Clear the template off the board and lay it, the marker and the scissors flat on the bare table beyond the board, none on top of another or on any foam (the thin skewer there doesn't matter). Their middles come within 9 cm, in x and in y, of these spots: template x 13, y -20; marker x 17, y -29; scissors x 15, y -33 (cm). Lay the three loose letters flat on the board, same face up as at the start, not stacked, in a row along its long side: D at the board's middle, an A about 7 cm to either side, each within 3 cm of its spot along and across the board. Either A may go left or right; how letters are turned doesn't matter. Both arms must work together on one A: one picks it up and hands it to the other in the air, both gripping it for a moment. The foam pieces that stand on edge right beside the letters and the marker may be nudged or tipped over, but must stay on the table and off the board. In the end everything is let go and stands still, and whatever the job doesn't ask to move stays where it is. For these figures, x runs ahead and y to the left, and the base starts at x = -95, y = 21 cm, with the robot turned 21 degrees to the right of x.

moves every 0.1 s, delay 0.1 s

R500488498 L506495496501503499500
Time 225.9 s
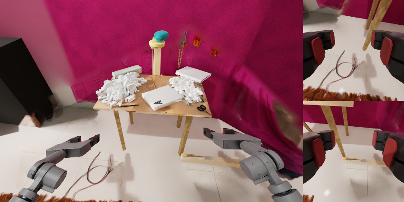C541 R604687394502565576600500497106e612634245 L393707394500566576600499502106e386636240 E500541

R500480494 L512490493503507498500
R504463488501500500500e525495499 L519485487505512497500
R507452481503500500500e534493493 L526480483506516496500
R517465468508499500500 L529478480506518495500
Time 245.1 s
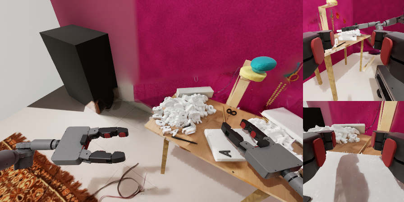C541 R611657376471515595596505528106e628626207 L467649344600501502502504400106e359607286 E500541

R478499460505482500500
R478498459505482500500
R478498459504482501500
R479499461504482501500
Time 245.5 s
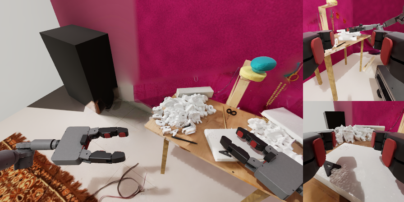C541 R601658356445509583583503555106e637622208 L467649344600501502502504400106e359607286 E500541

R479498462505482500500
R485500472504487500500
R490503481502492500500
R495502491501496500500
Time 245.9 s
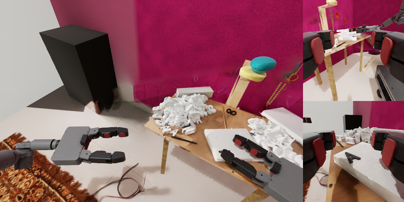C541 R596659346432505573573500568106e642621212 L467649344600501502502504400106e359607286 E500541

R498500498
hold
hold
hold
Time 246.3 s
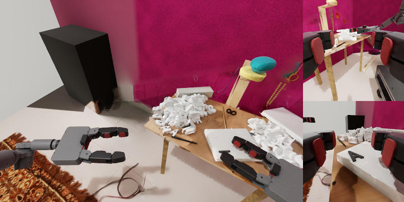C541 R595659346431505572573500569106e643621214 L467649344600501502502504400106e359607286 E500541

hold
R501510501
R503520501
R502519501
R500513501
R500507500
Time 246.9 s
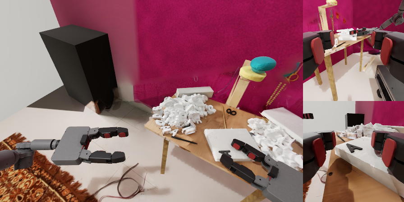C541 R597666346431505572573500569106e642623217 L467649344600501502502504400106e359607286 E500541

hold
hold
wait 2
R499500501500500501495
R498500501500500501495
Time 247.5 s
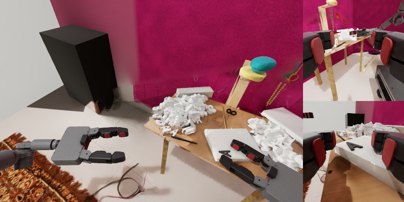C541 R597667346431505572572500569093e642624219 L467649344600501502502504400106e359607286 E500541

R497502501500500500493
R498505501500500500493
R499506500500500500493
R499505500500500500493
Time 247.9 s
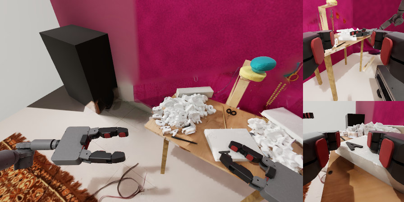C541 R596668346431505572572500569081e641624220 L467649344600501502502504400106e359607286 E500541

R499502500500500500495
R500501500500500500493
R500501500500500500493
R500501501500500500493
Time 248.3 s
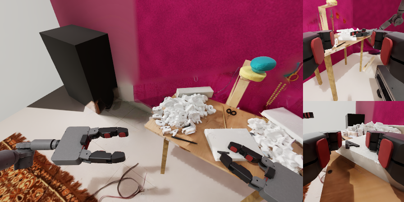C541 R596668347431504572572500569056e641624220 L467649344600501502502504400106e359607286 E500541

R500500500500500500493
R500501500500500500493
R500500500500500500493
R500500500500500500493
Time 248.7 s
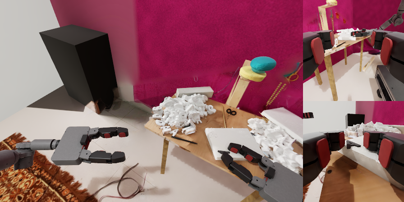C541 R595668347431504572572499569025e641624220 L467649344600501502502504400106e359607286 E500541

R500501500499500500495
R500500500500500500493
R500500500500500500494
R500500500500500500496
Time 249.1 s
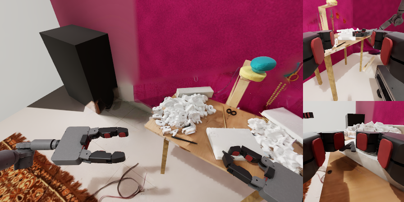C541 R595669347431504572572500569017e641624220 L467649344600501502502504400106e359607286 E500541

R500499500500500500495
R500499500500500500496
hold
hold
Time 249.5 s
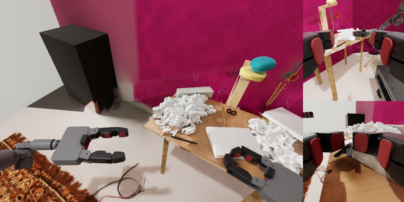C541 R595669347431505572572500569002e641624219 L467649344600501502502504400106e359607286 E500541

R501490504500501500507
R501480507499502500500
R504481522496508499500
R508488536494513497500
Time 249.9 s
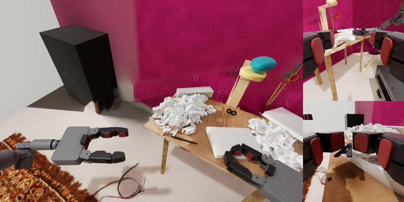C541 R596663351435507575576501565002e640623215 L467649344600501502502504400106e359607286 E500541

R509495544494515497500
R509500545493516497500
R509501546493516497500
R510500546493516497500
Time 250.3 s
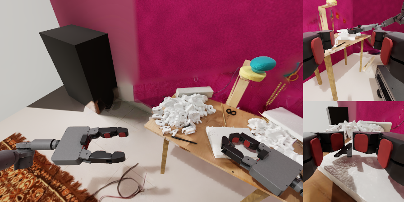C541 R599662370454517587589503546002e638623211 L467649344600501502502504400106e359607286 E500541

R509500546493516497500
R509499546493516497500
R510499546493516497500
R510498547494515497500
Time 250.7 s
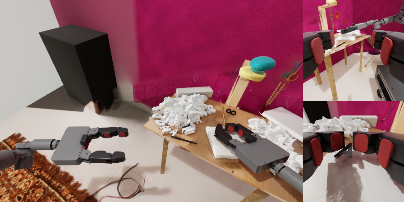C541 R602663389476529593597504524002e642622221 L467649344600501502502504400106e359607286 E500541

R512499547494515497500
R511499547493516497500
R510505542493515497500
R508509538494513498500e470513553
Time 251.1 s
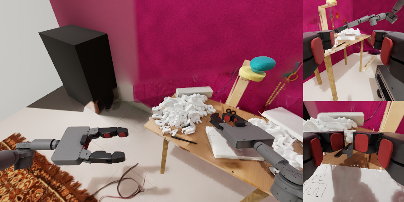C541 R606662409497537593600501502002e648619245 L467649344600501502502504400106e359607286 E500541

R502520522497507499500e472515525
R499530508
R499525501
R499516499
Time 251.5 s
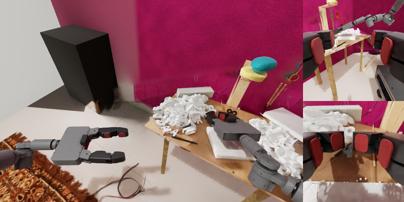C541 R607674414504541591600499496002e640623254 L467649344600501502502504400106e359607286 E500541

R499506500
hold
hold
hold
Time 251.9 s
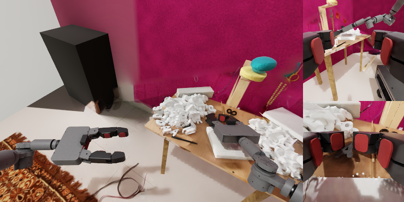C541 R607674414504540591600499496002e640623254 L467649344600501502502504400106e359607286 E500541

hold
R500474500500500500540
R500449500500500500540
R493457494500496500540
R486477486500491500540
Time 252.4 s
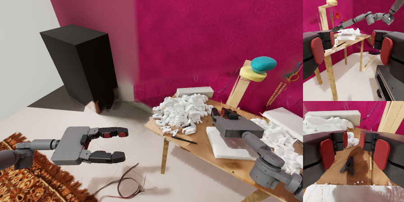C541 R604658413499539592600500501071e646618253 L467649344600501502502504400106e359607286 E500541

R476492477500485501540
R470499472500482501527
R467501470500481501512
R466501470501480501500
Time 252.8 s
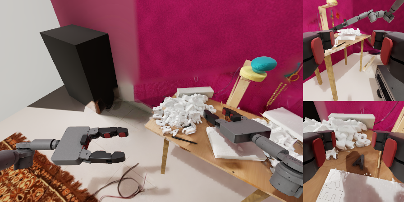C541 R593658403479539589597502522106e656612247 L467649344600501502502504400106e359607286 E500541

R467501470501480500500e518481482
R465501469501480500500
R466500470501481501500
R466500470501481501500
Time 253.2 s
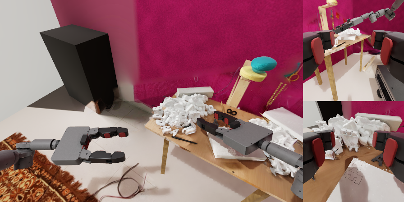C541 R579658390454537580587502549106e663604242 L467649344600501502502504400106e359607286 E500541

R466500470500480501500
R466499470501480501500
R467498471501480501500
R465498471501480501500
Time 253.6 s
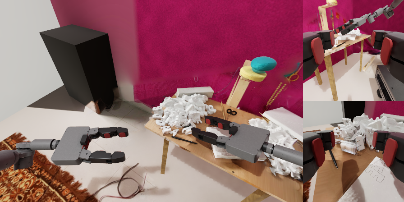C541 R565659377432536564569502572106e666597246 L467649344600501502502504400106e359607286 E500541

R466498471501480501500
R466499471501480501500
R467503472501481501500
R466506472501482501500
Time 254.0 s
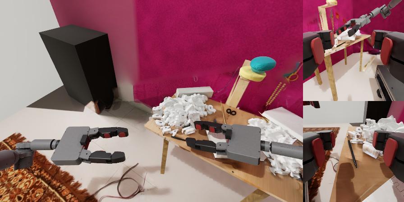C541 R550660363415535540543502590106e664597257 L467649344600501502502504400106e359607286 E500541

R477514482501488501500
R488520491501494500500
R496513497
R498504498
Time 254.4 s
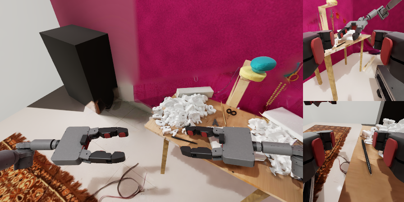C541 R545666359412535533536501593106e660600262 L467649344600501502502504400106e359607286 E500541

R500500500
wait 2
R501510502
R502519503
R501518502
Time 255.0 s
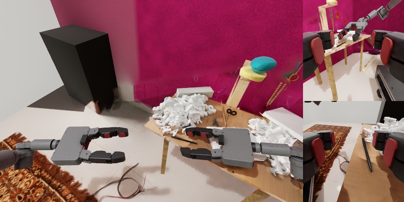C541 R546669361412534533536501593106e659602263 L467649344600501502502504400106e359607286 E500541

R499513500
R499507500
hold
hold
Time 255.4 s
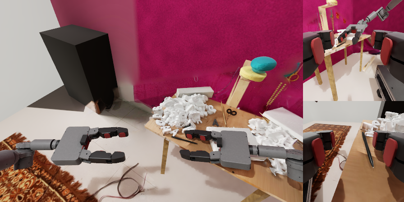C541 R545673360412534533536501593106e656604264 L467649344600501502502504400106e359607286 E500541

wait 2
R502500504499500501495
R504500508500500501495
R504500511500500500489
R505501512500500500489
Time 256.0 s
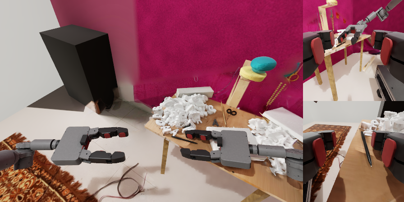C541 R547673364412534533536502593081e654605267 L467649344600501502502504400106e359607286 E500541

R505505512500500500489
R504508512500500500489
R503508510500500500489
R500500500500500500489 B500500500
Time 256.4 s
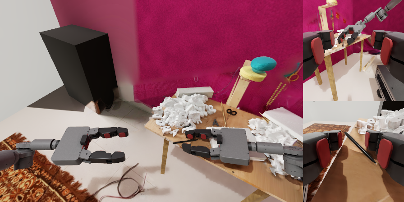C541 R548674367412533533535501594028e652605269 L467649344600501502502504400106e359607286 E500541

R500500500500500500489
R501504491499500499489
R500500494499500499491
R501500498500500500490e502499499
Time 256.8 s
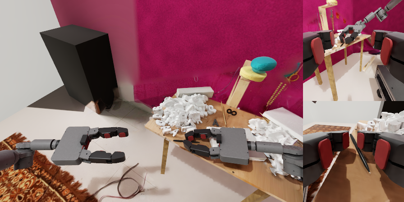C541 R547673366411533532535501594007e652605270 L467649344600501502502504400106e359607286 E500541

R504494505500500500496
R505489510
R508470509499503499500
R511454507499507499505
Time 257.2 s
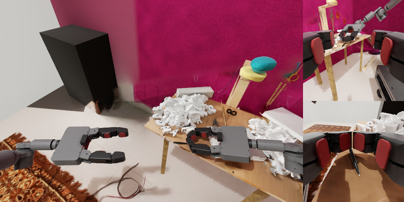C541 R549666368413535534537502593001e657601266 L467649344600501502502504400106e359607286 E500541

R523466510499514499505
R533485516498519499500
R538499516497521499500
R537500516497522499500
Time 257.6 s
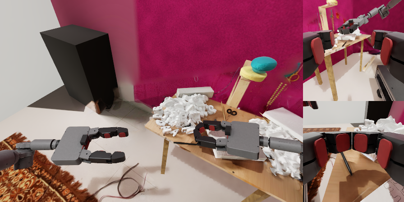C541 R562658375425536556561504579001e666595253 L467649344600501502502504400106e359607286 E500541

R537502515496522499500
R536503514496522499500
R536502516497522499500
R536502515497522499500
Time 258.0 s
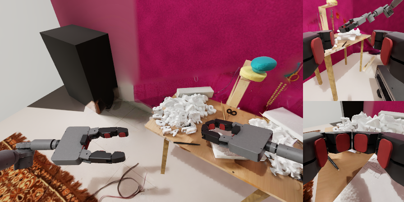C541 R575658381444540573581506559001e668596243 L467649344600501502502504400106e359607286 E500541

R535502515497522499500
R535501515497522499500
R535500516497522499500
R535500516498522499500
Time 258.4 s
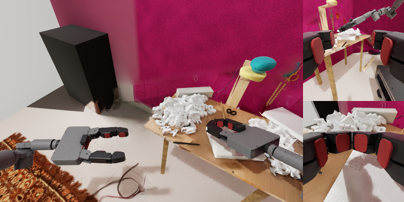C541 R592658389474544586596506526001e662605239 L467649344600501502502504400106e359607286 E500541

R534500516498521500500
R534499516497521500500
R535499516497522499500
R533499516498522499500
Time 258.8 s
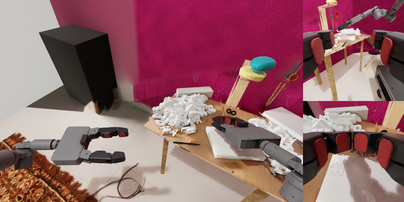C541 R604658395498547588600506499001e652614246 L467649344600501502502504400106e359607286 E500541

R532499517498522500500
R533498517498522500500
R533497517498521500500
R532498516497521499500
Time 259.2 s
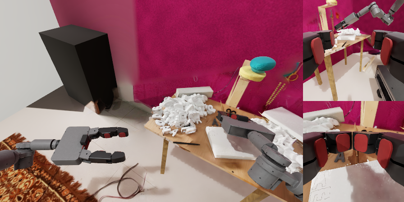C541 R618658402525550583595505468001e635622262 L467649344600501502502504400106e359607286 E500541

R532498516497521499500e452502544
R532497517498521500500e453495544
R532498517498522500500
R532498517498522499500
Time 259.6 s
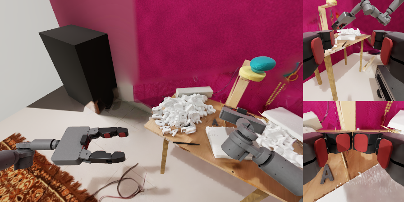C541 R635659410553553566577501437001e616620281 L467649344600501502502504400106e359607286 E500541

R526509515498518499500
R522520513499515500500
R512532508499508500500
R502538503
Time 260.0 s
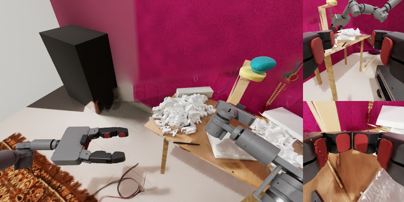C541 R643666414564553555565500424001e605614291 L467649344600501502502504400106e359607286 E500541

R498529501
R500518499
R500507500
hold
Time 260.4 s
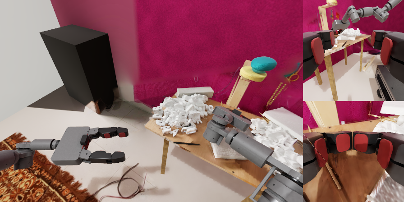C541 R642675414564554555565499424001e603614291 L467649344600501502502504400106e359607286 E500541

hold
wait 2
R500473500500500500540
R499446500500500500540
R492453498503494500540
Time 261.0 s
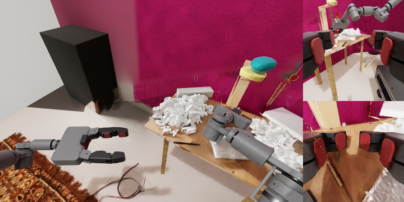C541 R641665414564554555566499425047e606615289 L467649344600501502502504400106e359607286 E500541

R486473494504488500540
R480492489504482499540
R475498487505478499532
R474503486505476499518
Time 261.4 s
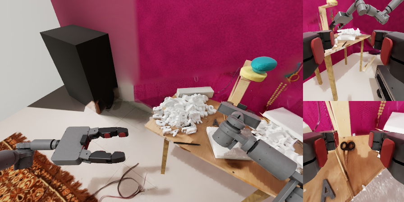C541 R632658411548549573582504443103e620620277 L467649344600501502502504400106e359607286 E500541

R474502487505476499506
R473502487505476499500
R472501487506476499500
R472502487506476499500e544483446
